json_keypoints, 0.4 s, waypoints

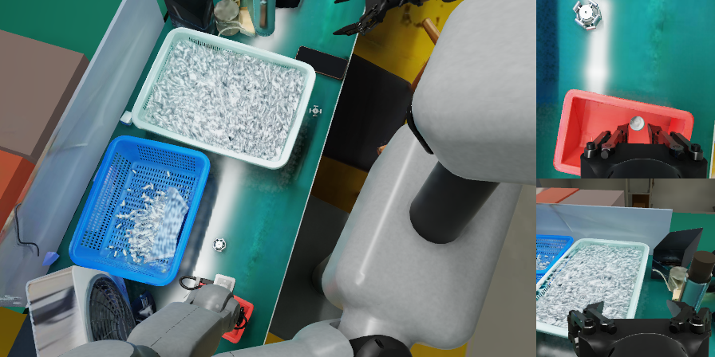R 300 -452 298, 75 31 -58, 38 -93 -1, 89. L 236 257 15, 0 -3 -100, -97 -22 0, 28. Camera 149 207 1109, 14 -27 -95, -89 -45 0
{"right": {"points": [209.2, -489.9, 367.1, 278.8, -401.7, 298.1, 320.3, -502.9, 297.2]}, "left": {"points": [235.0, 260.8, 134.5, 212.0, 251.5, 14.7, 259.0, 262.2, 14.5]}}

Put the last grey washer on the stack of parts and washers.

{"left": {"points": [236.9, 260.4, 133.1, 224.0, 253.6, 13.2, 251.1, 259.8, 13.2]}}
